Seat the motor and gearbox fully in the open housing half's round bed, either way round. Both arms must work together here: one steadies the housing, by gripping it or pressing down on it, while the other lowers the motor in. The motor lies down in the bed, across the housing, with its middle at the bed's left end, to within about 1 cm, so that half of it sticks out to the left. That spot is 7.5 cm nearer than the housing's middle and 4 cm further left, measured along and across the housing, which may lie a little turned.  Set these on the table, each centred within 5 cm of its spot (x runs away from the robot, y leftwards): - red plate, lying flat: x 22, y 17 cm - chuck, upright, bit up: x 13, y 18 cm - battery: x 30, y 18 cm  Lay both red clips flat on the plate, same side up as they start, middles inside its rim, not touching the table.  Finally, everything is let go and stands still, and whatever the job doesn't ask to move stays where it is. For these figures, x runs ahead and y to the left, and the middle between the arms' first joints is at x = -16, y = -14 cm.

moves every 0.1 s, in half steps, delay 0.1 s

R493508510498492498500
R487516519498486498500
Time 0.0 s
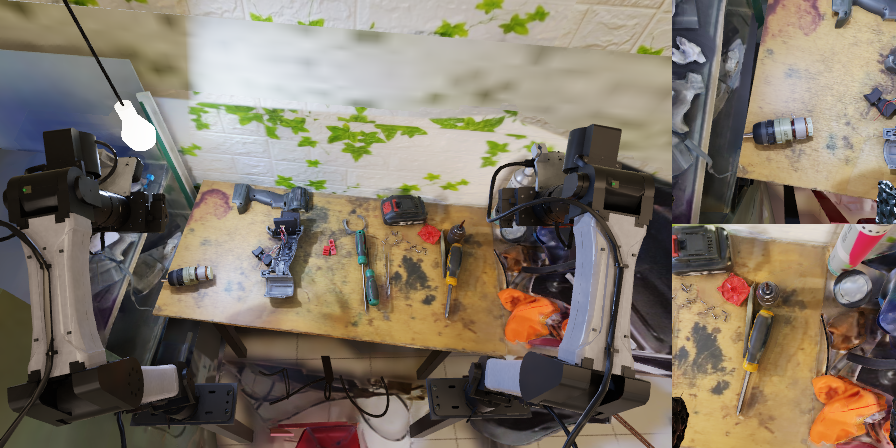C558 R590657354502587549600498499094 L410659350498590544600500505094

R471538540492468493500
R456558557489450489500
R442576574485434483500
R436586581486424479500
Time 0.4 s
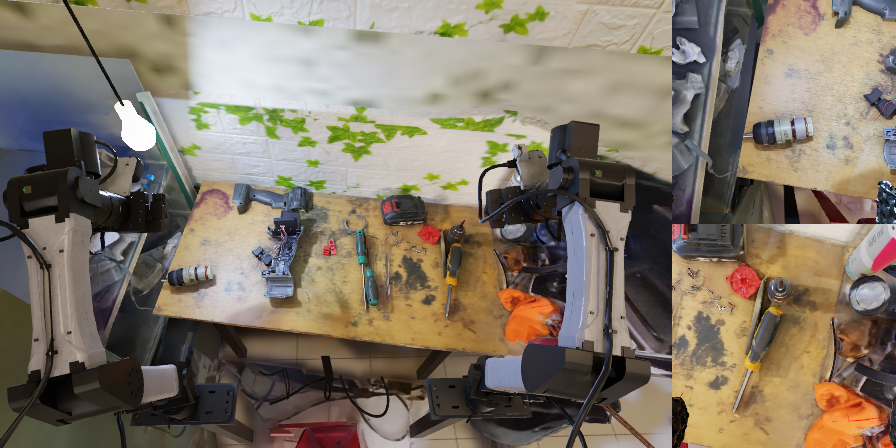C558 R584665361497591542598495519094 L410659350498590544600500505094

R429588585488418475500
R432588583490414473500
R434590581492412471500
R436590579494412469500
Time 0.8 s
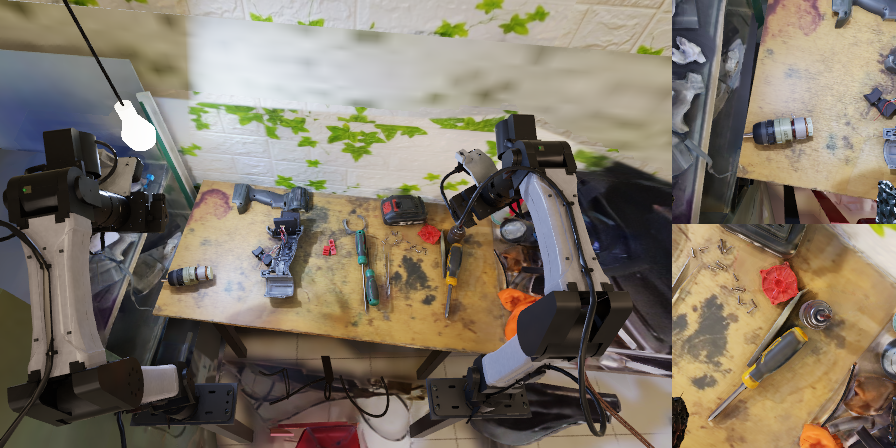C558 R572680373490595529581491558094 L410659350498590544600500505094

R436586581500412468500
R437580588507410466500
R439574594513408467500
R439572598516408467500
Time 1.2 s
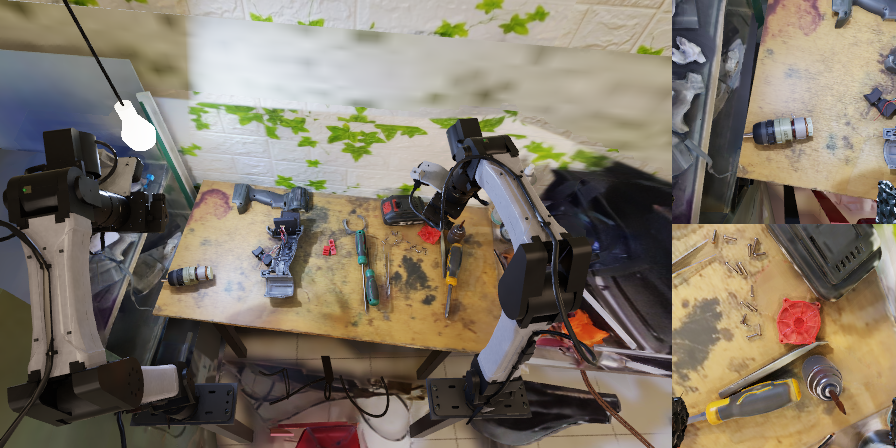C558 R560697384491597521545485588094 L410659350498590544600500505094

R443570592518414469500
R447566586520418471500
R461546569518436477500
R472528558517450481500
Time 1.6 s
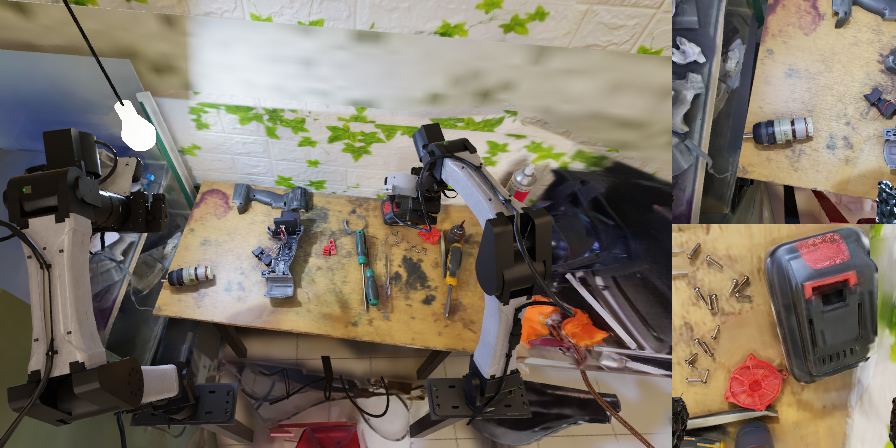C558 R551709394493597523509478597094 L410659350498590544600500505094

R485506541513468487500
R494498528511482493500
R497496518506490494500
R499498510504494494500
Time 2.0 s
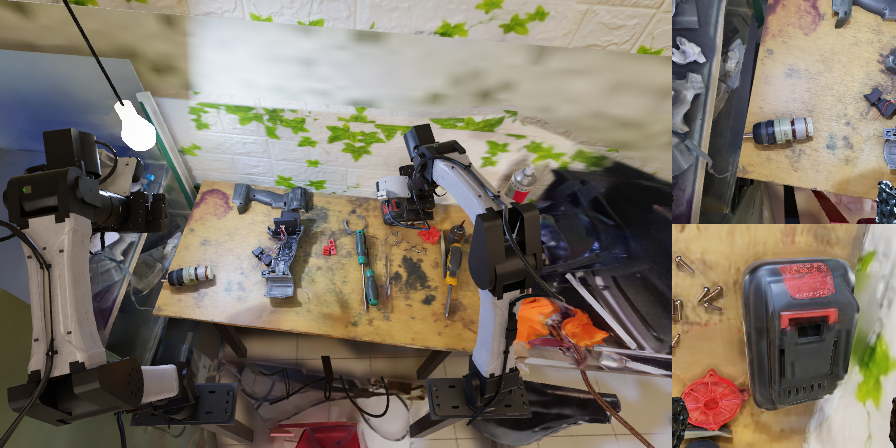C558 R549711399493596527493472596094 L410659350498590544600500505094

R499500508502496496500
R500500506
R500500504
R500500504
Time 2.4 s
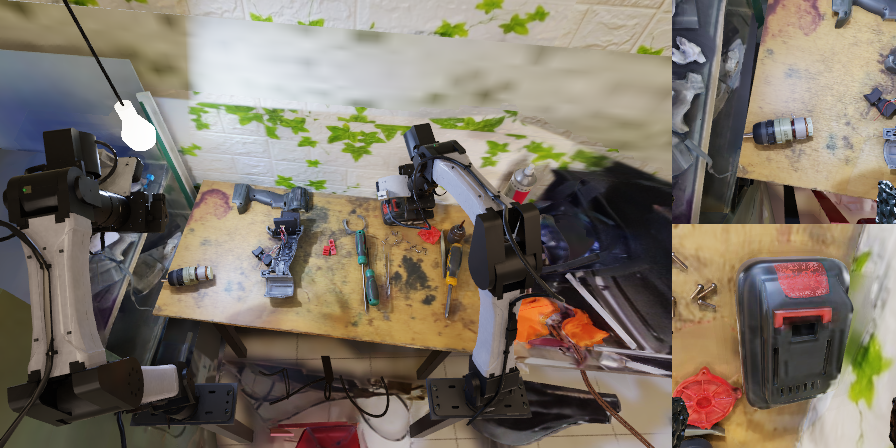C558 R549711399494596528491471595094 L410659350498590544600500505094

hold
hold
hold
hold
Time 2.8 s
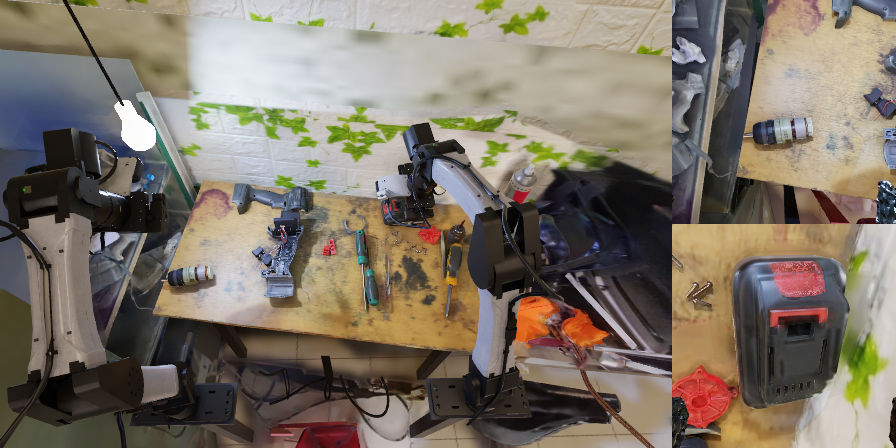C558 R549711400494596529490471595094 L410659350498590544600500505094

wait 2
R499512508
R499524516
R500542524
R500550530500498500500
R502550528
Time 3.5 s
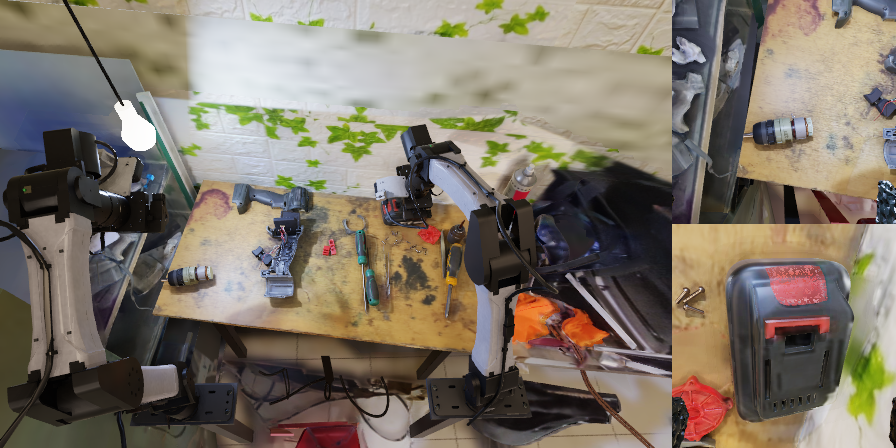C558 R548717402495596527489473596094 L410659350498590544600500505094

R502546524
R503540516
R503544508
R506552498
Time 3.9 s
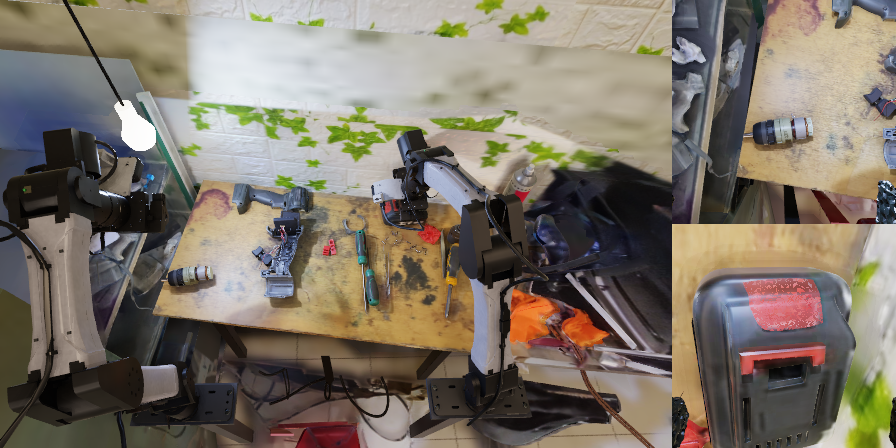C558 R547721406494596529488471595094 L410659350498590544600500505094

R506558494
R507552492
R506546494
R506532494
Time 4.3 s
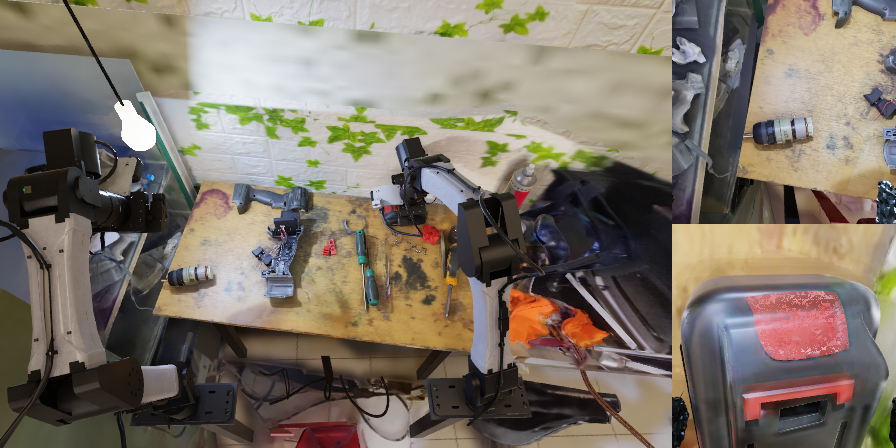C558 R547728406495596529488471595094 L410659350498590544600500505094

R506524494
R506520494
R506518494
R504516494498500500466
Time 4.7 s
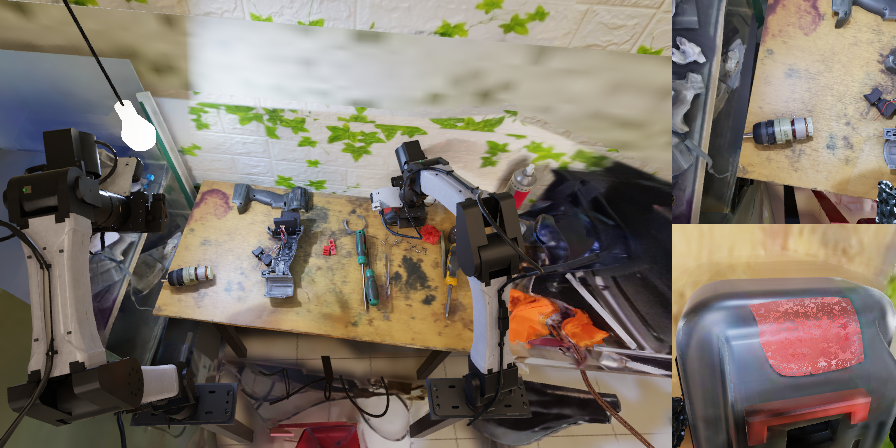C558 R548730406495595529488470595094 L410659350498590544600500505094

R504510494496500500466
R507506492496500500479
R507508492496502500478
R507492488496502500478 L498500502
R507476486 L496498502502500502500
R508438479 L496506506502490504500
R508402473 L493514508502482506500
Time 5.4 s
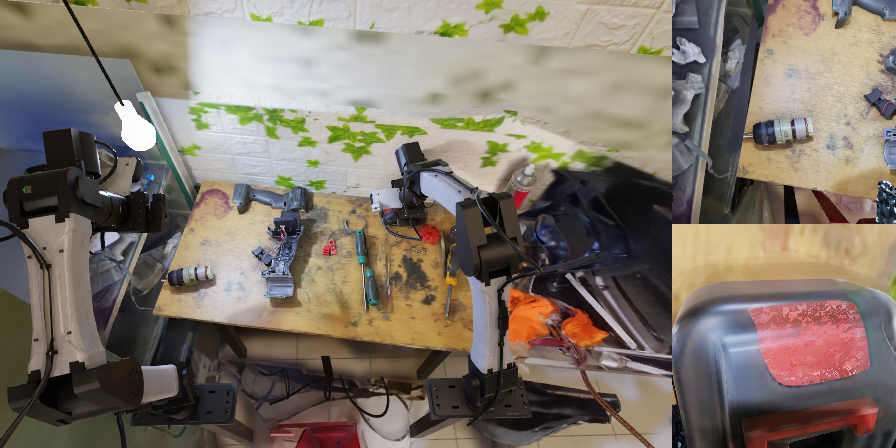C558 R547731406494595530488470595082 L410659351498589545600500505094

R507352456 L497538508500460506500
R504304448500506500490 L505552508502444504500
R471288434510532503490 L512568507504424502500
R437286427520560503490 L509574509506408502500
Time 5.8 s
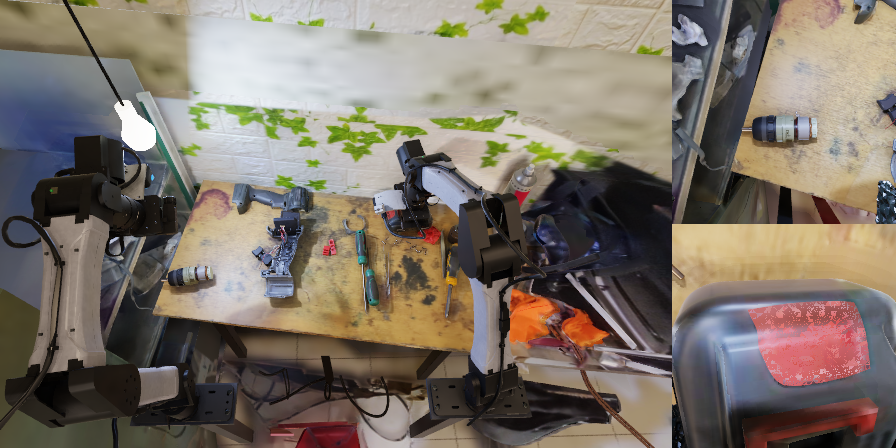C558 R549724398498598519489481598082 L412668351490591540598503520094

R407328407522584502490 L509578511506398500500
R392376394518600503490 L509580513506394498500
R402412390514614501490 L509590513504390496500
R420424396516624499490 L511598511502390496500
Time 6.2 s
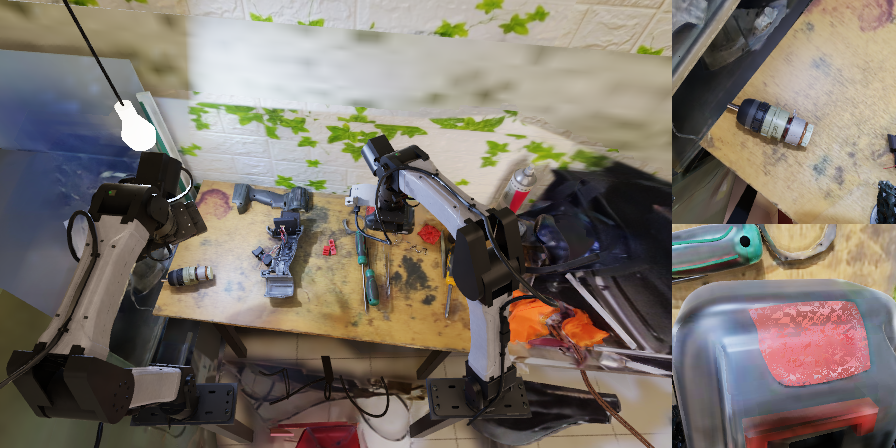C558 R529709382507598521523478595082 L417683352474592528578503563094

R425434402518628497490 L514598507502390496500
R423460398516628495490 L516596505502392496500
R422496386511614493490 L518596501502392496495
R425516378509600491490 L518598497500394498495
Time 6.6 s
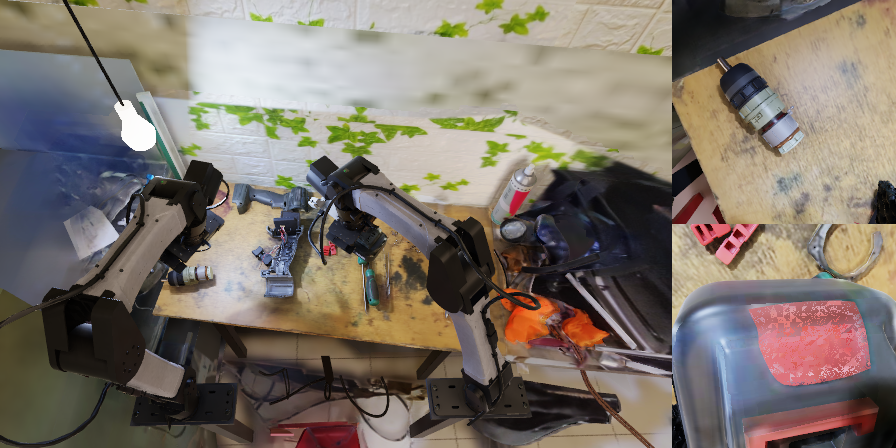C558 R511707366518597517568475569082 L422700355468594512538501592092

R438530385509576491490 L517592493500402500500
R447536400510556495490 L517586491500408500500
R467522427510538497490 L513564487500428500500
R482512450508528499490 L509546483496444502500
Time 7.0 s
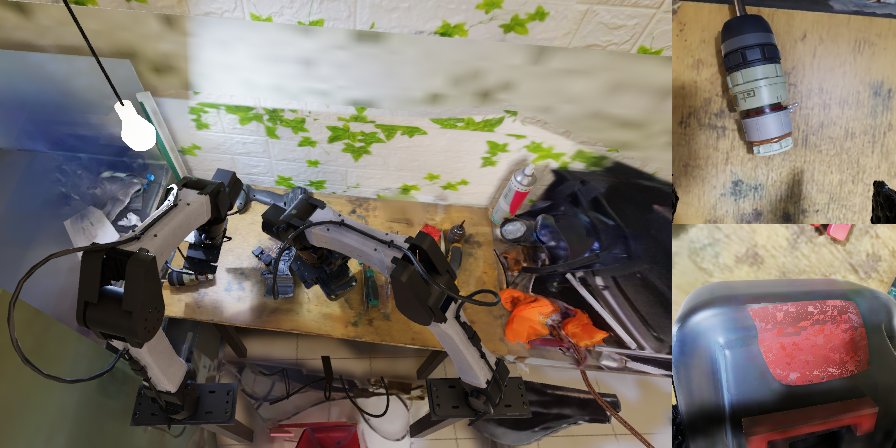C558 R499717350525596513581472551082 L424712357467594500500500600090

R494496477506520498490 L506524478496466502500
R505482492506514498490 L502514478492480501500
R510474497506510498490 L502506478492490501500
R512470497506508496490 L500504476490494503500
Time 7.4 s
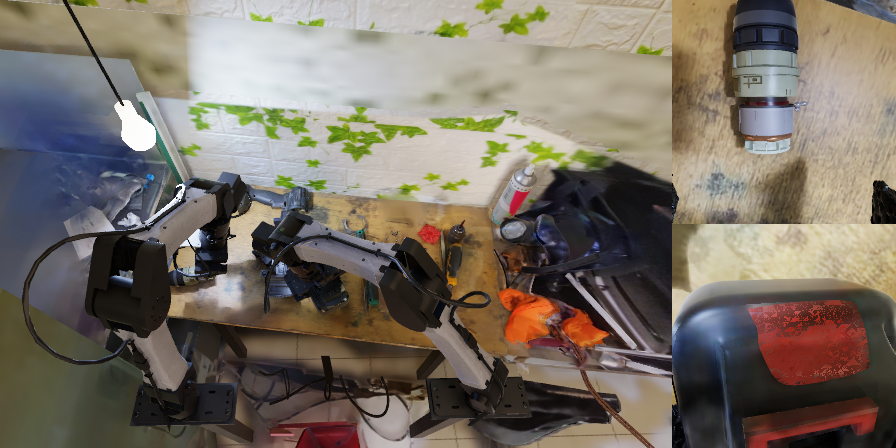C558 R496721346526596512585471545082 L425716357468595497482497598090

R514470497504506496490 L500504476488496503500
R514468497504506496490 L500504476488498503500
R516470497504504496490 L498504476488500503500
R514470497 L498502476488500503500
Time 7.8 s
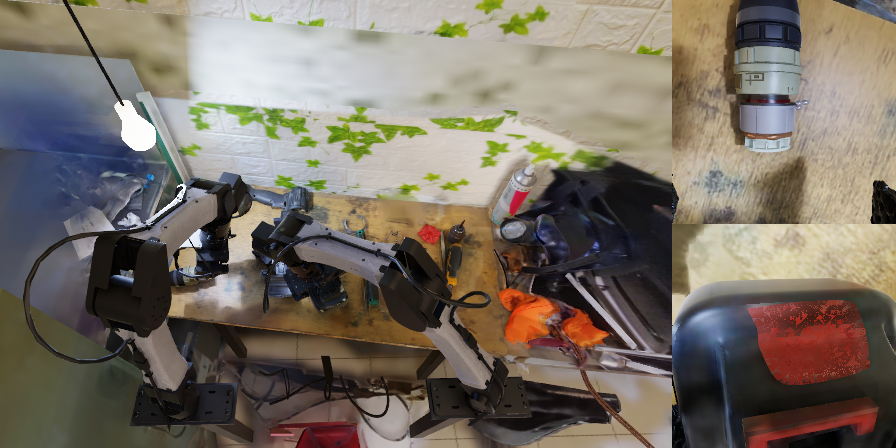C558 R496721346526596512586471542082 L426716357468595496480497598090

R514470499 L498500480490500501500
R510472501 L497500484492500501500
R504474504 L499500492
R500476506 L498500496
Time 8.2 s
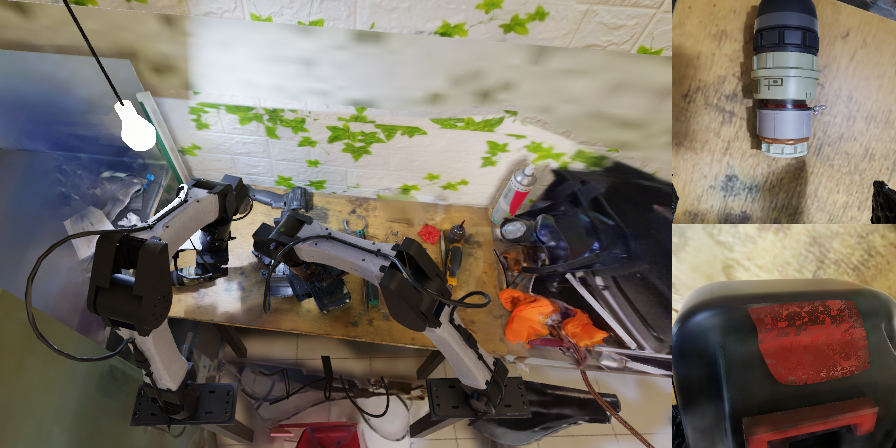C558 R498720345529595512585469542082 L426716354467594492480501598090

R496478506
R496484504
R496492502
hold
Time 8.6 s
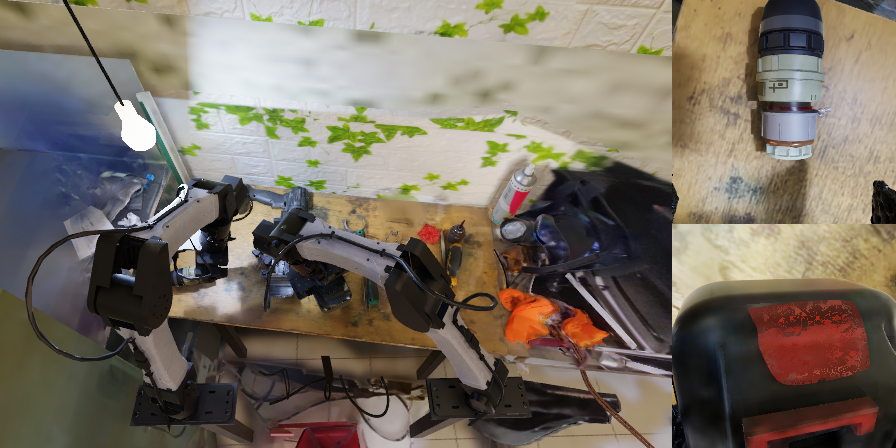C558 R498717345528595514586469541082 L425716354467594491480502598090

R498506500
R498506500
R498506500
R498506500
R498506500
R498506500
R498506500
R498506500
R498506500
R498520500 L497514510504502500500
R498536500 L495528518506500498500
R498558500 L487548519506500498500
R500576500 L482564523506502498500
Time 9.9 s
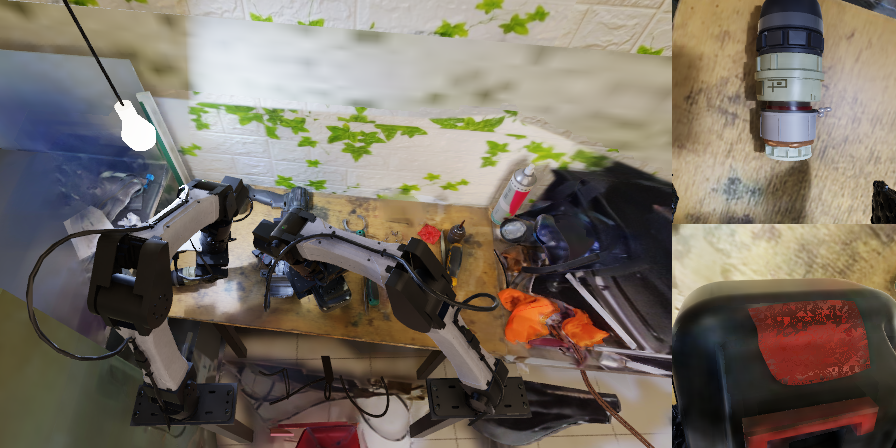C558 R498719345527595514586469541082 L426719354467594492480502598090

R498576500 L477566518
R494572502 L475560518506502500500
R494564502 L479546516506502500500
R496562500 L481540517506502500500
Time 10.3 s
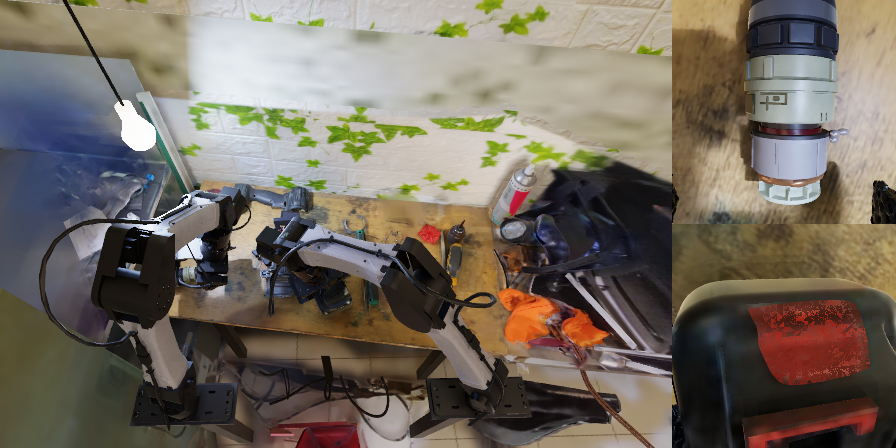C558 R498724346527595515586470541082 L423727354467594490480503598090

R500556498 L481534513
R502550496496498496490 L479530508
R504546496494498494514 L483520509
R504544494494498494512 L487512509502502502500
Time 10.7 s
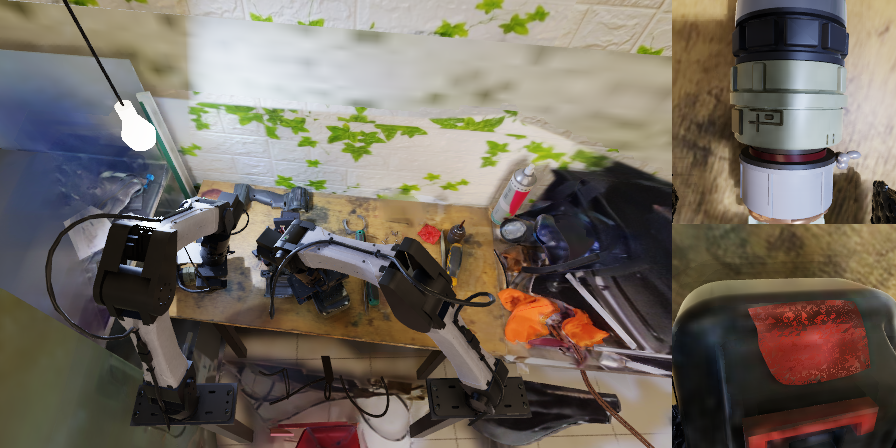C558 R497726346525596516587471540083 L422732353468594491480503598090

R506544494494498494511 L489508511502502502466
R505544492494500494500 L489508509502502502466
R505526492494500494500 L489504511504502502460
R504506494494500494500 L489502511504502502470
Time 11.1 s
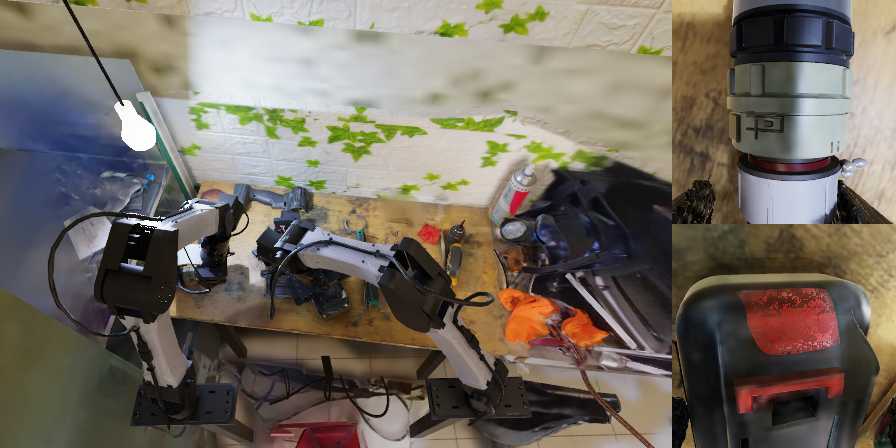C558 R498728346526595515586470541093 L422733354468594491480502598046

R502452494 L490502505502500502481
R500402496 L490502505502500502485
R496388506504486506489 L490502501500500502485
R499396512509472513489 L490502499500500502485
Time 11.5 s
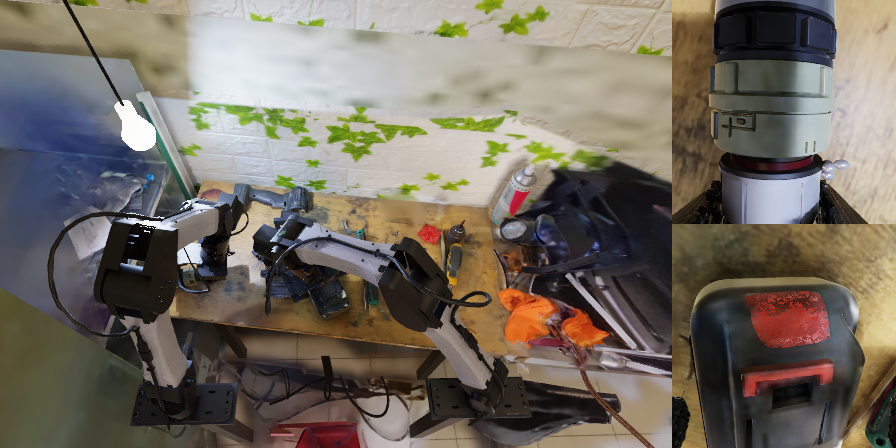C558 R495721347525595516586471541091 L422733354468594491481502598042

R499422520514454521477 L488484493498500504490
R485432533522440534483 L487464489496500504490
R464448547524432548475 L491420491498510504490
R447460564526428558483 L494376496500522504490
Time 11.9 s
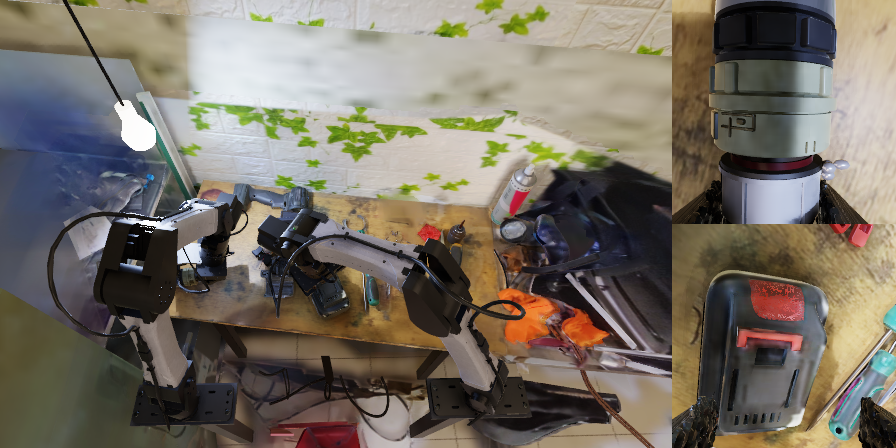C558 R497713348512596525576475560059 L421733353468594490482505598042

R435470571523426566475 L508366507508554503490
R423470570519420572483 L517374513514582501490
R413464566516416575474 L520406501510602503490
R405454561514412579483 L525436490504614506490
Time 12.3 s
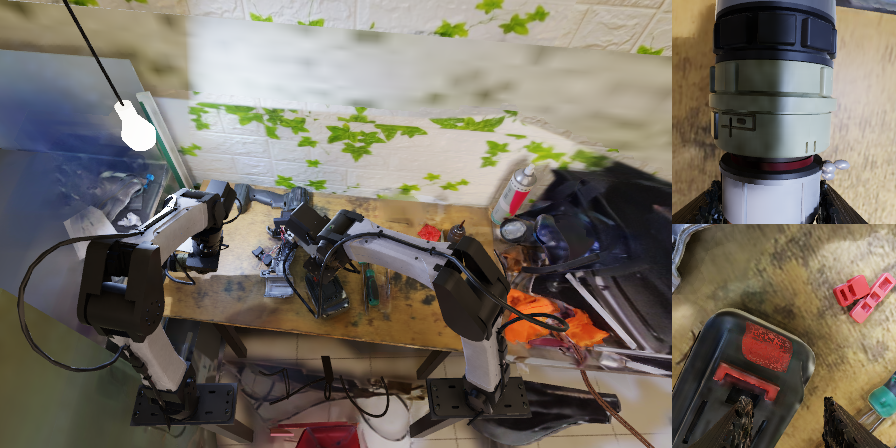C558 R496715356486595528560486579031 L422719356470595501505500600042

R408446553512414579481 L527458490504620506490
R411442543510416577489 L530460502510622503490
R422446528507430565488 L537458515516624499490
R433460513504442552494 L543458521518626497490
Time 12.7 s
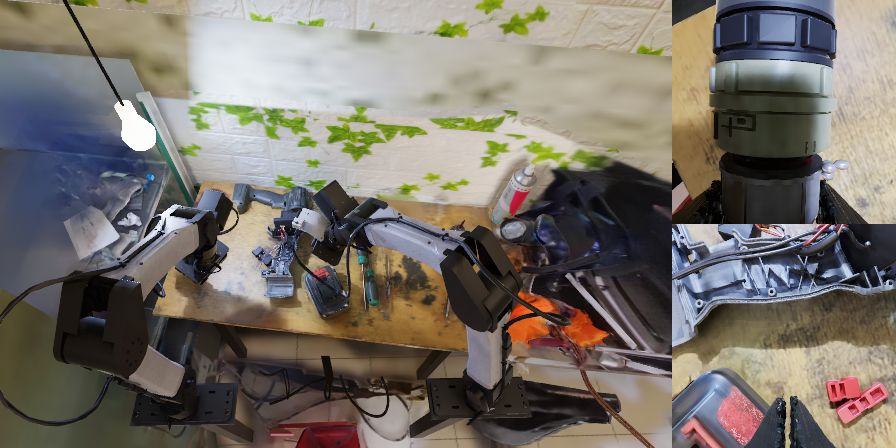C558 R489713366450585517530499595000 L424716349475596512562506578042

R444468504503458538500 L542460523520626496490
R452464502506472533500 L544462525521626494490
R459460507506482527500 L544462525523626492490
R465462511506488525500 L544462527525626490490
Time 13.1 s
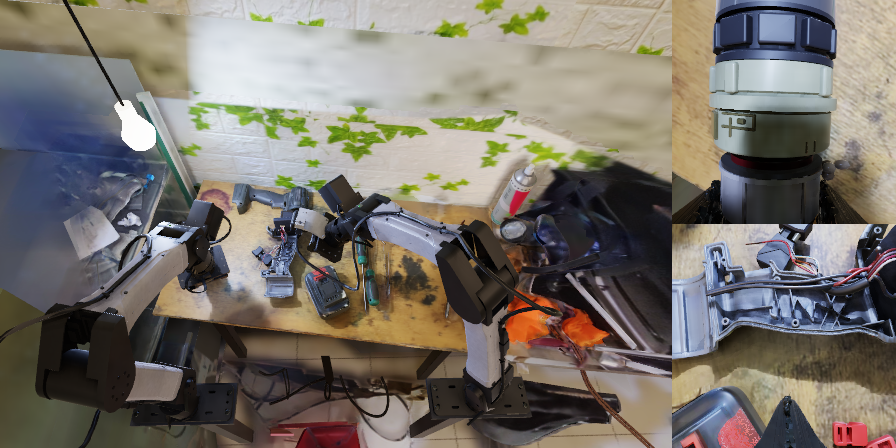C558 R486714365442581508517502598000 L428716346490598519596504529042

R467464512506490523500 L546462526527626488490
R469464512506492523500 L548462526527626486490
R473468512505492518500 L552460526529626484490
R481476509503494514500 L555462522527628482490
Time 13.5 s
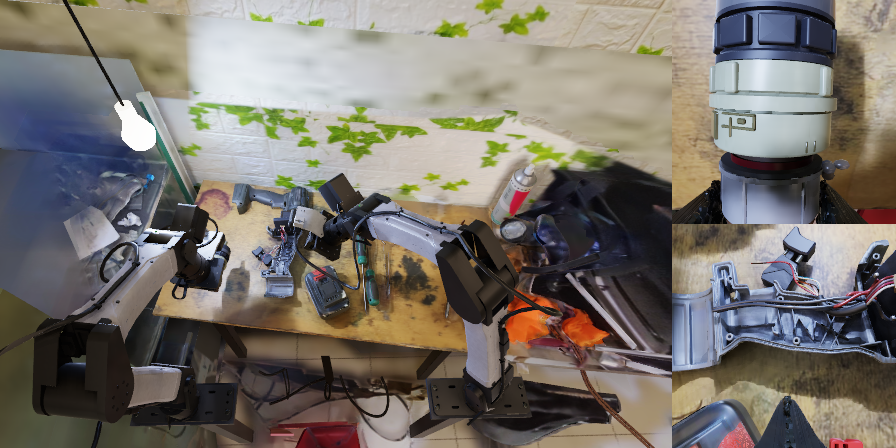C558 R484711366437577508514501599000 L431716345506598519596500473042

R488486505501496508500 L557464516525628482490
R496500498 L557468512521628482490
R500504496 L559468512519628481490
R502506496 L561466517522626478490
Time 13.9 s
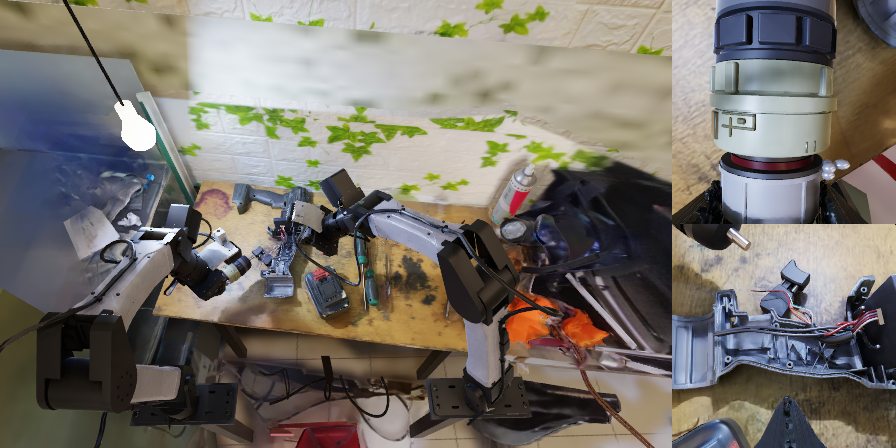C558 R482709367433574508513501599000 L435718342518598509565495424042

R502506498 L567468517524620476490
R502506498 L570476509522614478490
R502506498 L572484503518590477490
R502504498 L574488500516568477490
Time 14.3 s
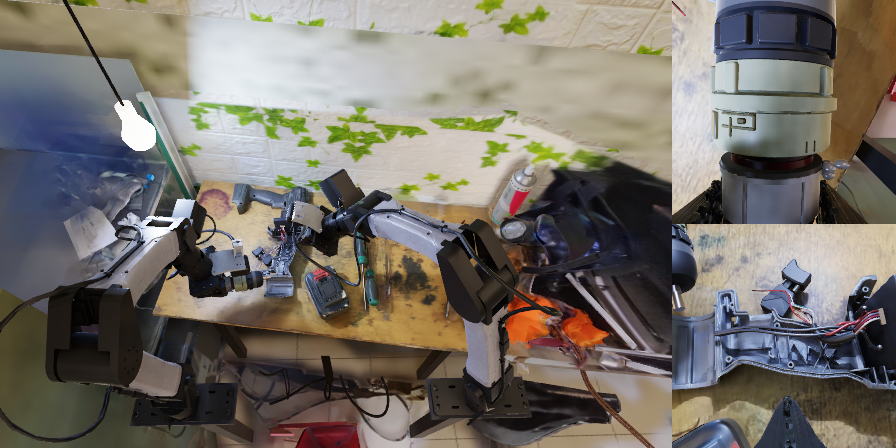C558 R482709367433574508513501599000 L439720342523597500518496402042

L564480503514542477490
L554474508512524477490
L545474509510514479490
L543474511508508479490
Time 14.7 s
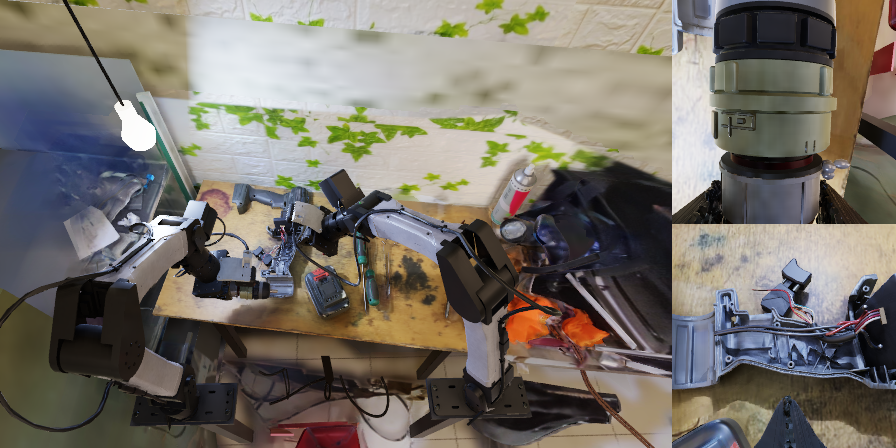C558 R482709367433574508513501599000 L441721341524597498503497400042

L543474511508506479490
L543474511508506479490
L539474511507504481490
L531476512507502482490
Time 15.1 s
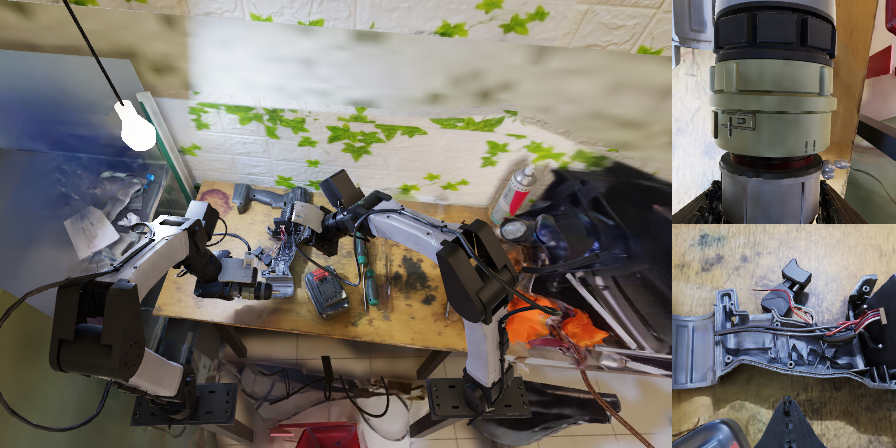C558 R482709367433574508513501599000 L444721341527596497500497400042

L523478514507500486490
L517480513507500490490
L509486511506500494490
L506490504
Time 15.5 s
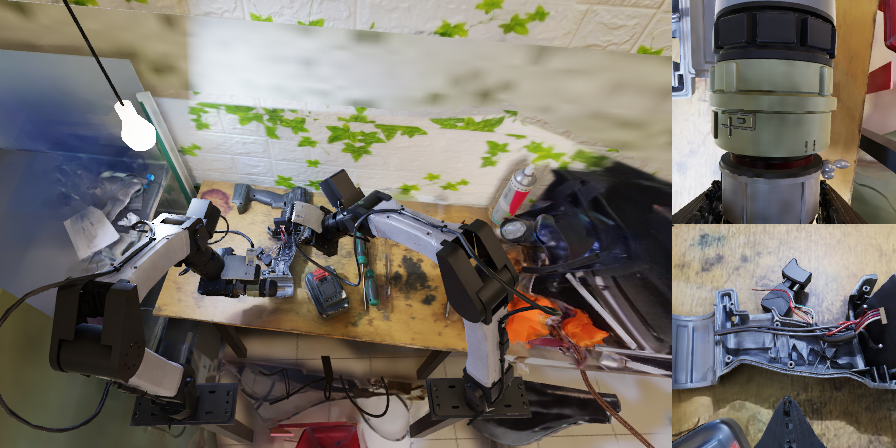C558 R482709367433574508513501599000 L447719342532595499499499400042

L500496500
L500498500
hold
hold
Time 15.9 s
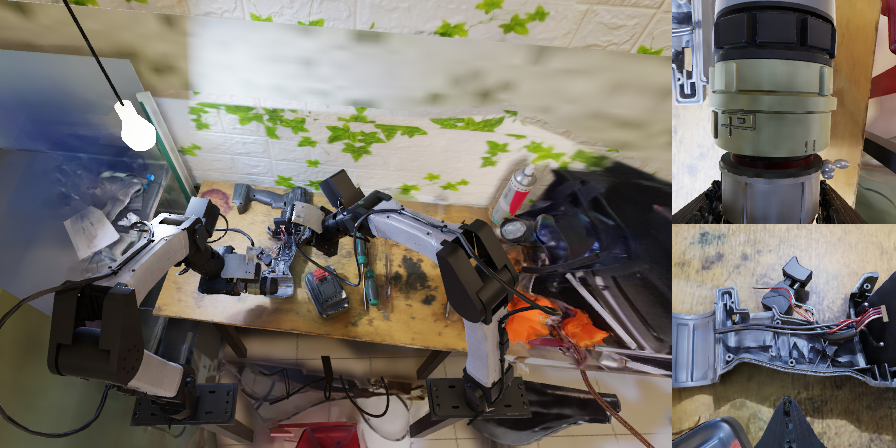C558 R482710367434574508513501599000 L447718342533594501499501400042

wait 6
R488508503
R473516506
R451534514500496502500
R428544519500494502500
R426546519502494504500 L498502502
R433542517504496506500 L498502504502500500490
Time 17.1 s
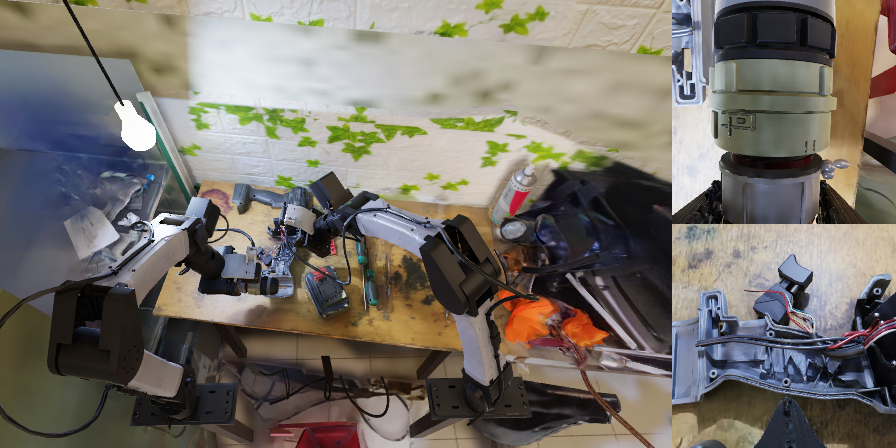C558 R475718369435576504510503599000 L447718342533594501499501400042

R457534513504498506500 L499516518502496500490
R469528514505502508500 L500530530504494498490
R481522511505502508500 L499552538502492500490
R488520505505502508500 L499572538500490500490
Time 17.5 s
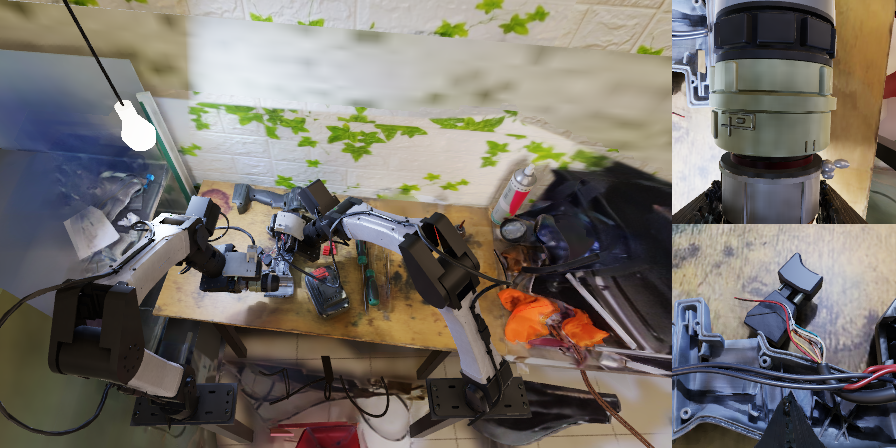C558 R471724369435576503508503600000 L448719345533594503500504400042

R494520500502502504500 L496576522496492500490
R496520496 L494574506496494502490
R494512500 L493562491494496502490
R494512500 L493554487494498502490
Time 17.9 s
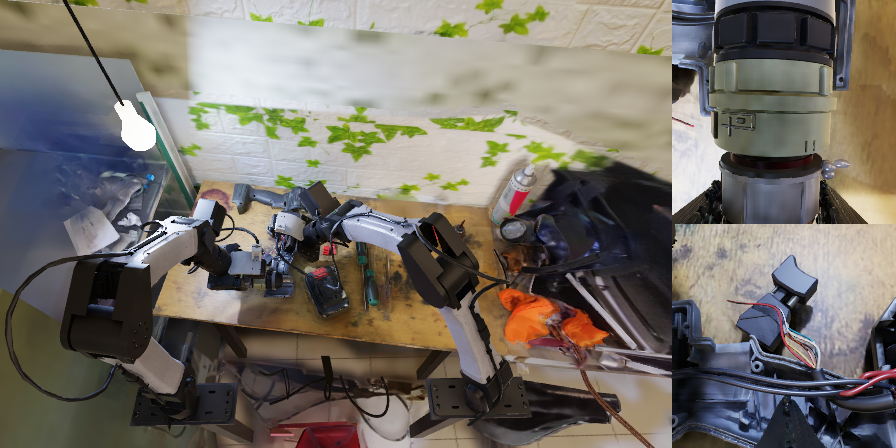C558 R471725370434575504508501600000 L448727349534594504502504400042

R494512498 L493542485492498501490
R494512498 L493534487494498502490
R496512498 L491528487494498502517
R496512496 L491526487494498502517
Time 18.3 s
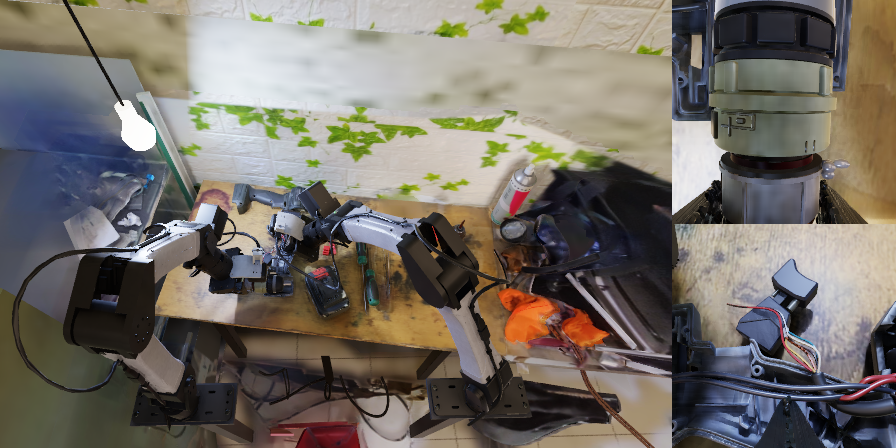C558 R470725370433574505509501600000 L448730349534594503502503400043

R498512494 L491524483492498503514
R500510494 L488526475488498505500
R502496494 L484510467483498507500
R504482496 L483494461481498507500
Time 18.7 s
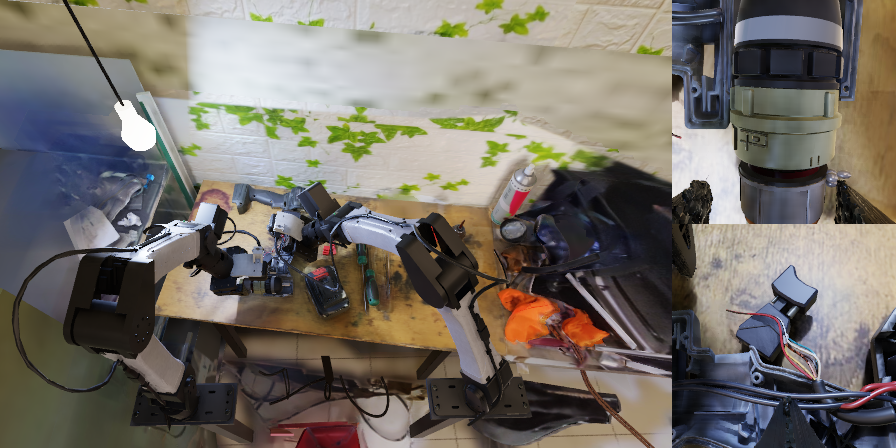C558 R470725370433574506509501600000 L449729350535593505502505400058

R502440496 L483446461481498507500
R502398498 L482400467483498507500
R521366508500508500514 L502378478492476505500
R543344517504516504508 L518386477492452505500
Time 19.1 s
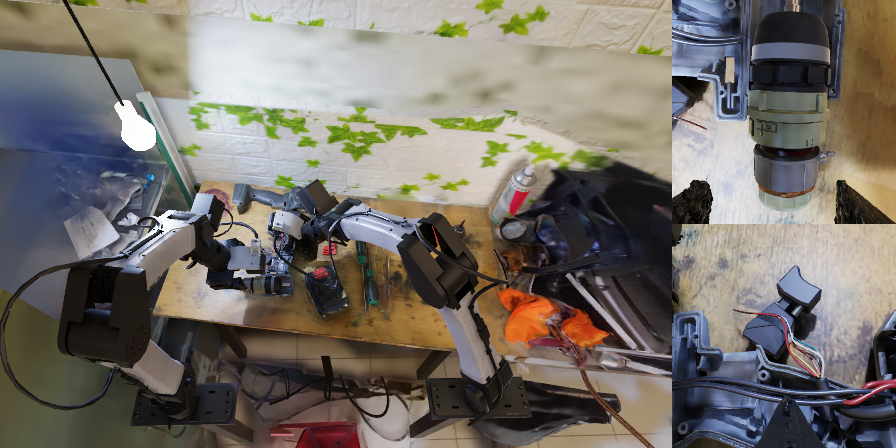C558 R470722370434575504510503599001 L449718351536593507503506400058

R596362527504532504513 L535432466488426503508
R633378542507544509506 L542468473486406503508
R668412555507556509517 L540502479486390505509
R670436563509560509512 L533522486488380505505
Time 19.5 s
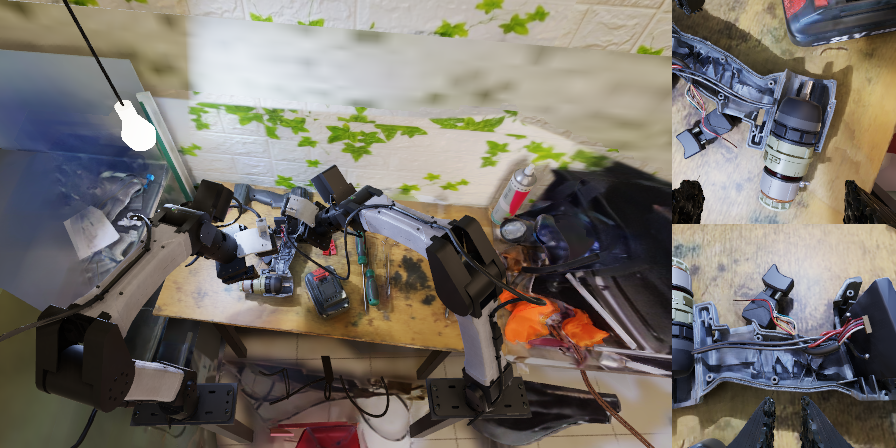C558 R487710372437576514527505596020 L461700348536591520536507407068

R658440566513560511517 L529534492492374505508
R649436567517558511512 L526532502496370506506
R639430567521554512516 L525526510501370508508
R632428564523552512510 L523524512505368508505
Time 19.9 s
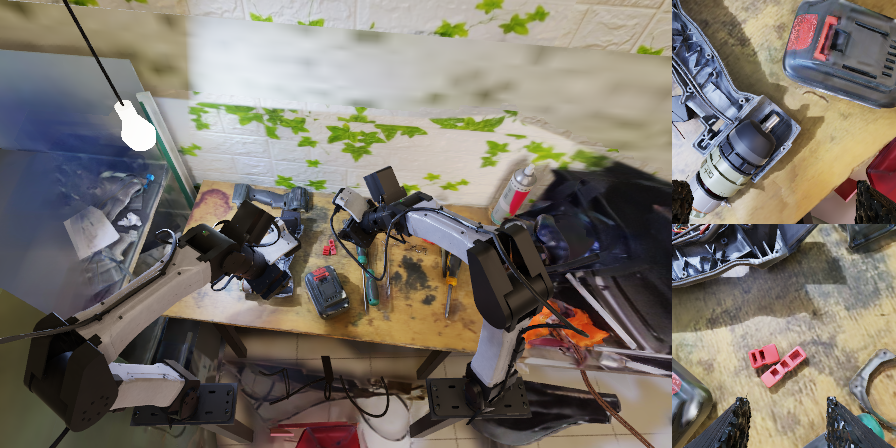C558 R513712379445578531555506583042 L472702342524593529576500435078

R600430554523540510508 L529526516507368509507
R571434541521528510500 L535520519511370509505
R536434531521516508500 L541524515511370511508
R518438523519510507500 L545528511511372513505
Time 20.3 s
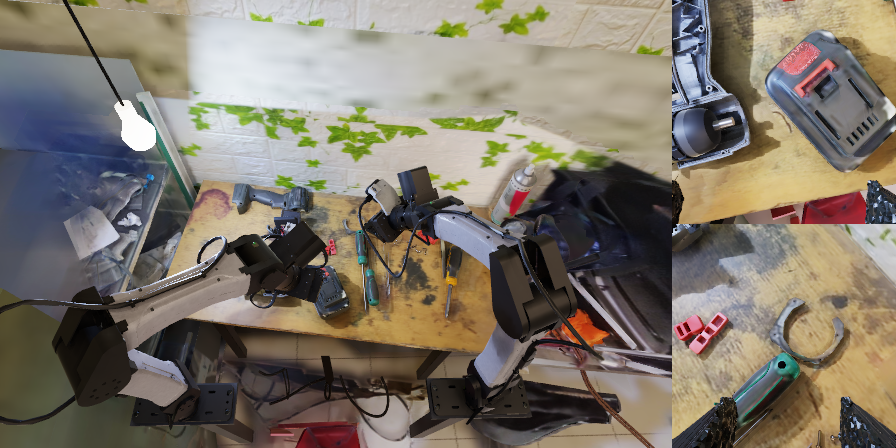C558 R526711383450576541568505573049 L485703340509593535599497483088

R511436519520506505500 L551546510513380513506
R511436519518504505500 L554560506513388515500
R511438517518504505500 L528562506513416519500
R509438517518504505500 L505556508514442521500
